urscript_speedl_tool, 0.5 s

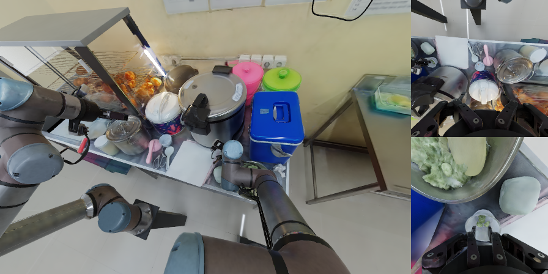R 23 774 346, -5 93 36, -95 7 -31, 34. L -447 415 396, 13 87 48, -97 0 26, 88. Camera 847, -12 84 53, 99 14 0

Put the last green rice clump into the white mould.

speedl(in_tool([0.005, 0.005, -0.054, 0.09, -0.08, -0.03]), a=5) # right
rq_move(156) # right
speedl(in_tool([0.000, 0.000, 0.000, 0.00, 0.00, 0.00]), a=5) # left
rq_move(0) # left
